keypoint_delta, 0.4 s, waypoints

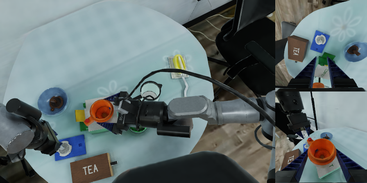R -129 679 203, -95 28 14, 15 0 99, 86. L -297 736 111, 2 100 2, -58 0 81, 39. Camera 867, 0 92 38, 100 0 0

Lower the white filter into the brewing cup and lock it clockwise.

R500500500502500514498500486 L483528485485501495504501499
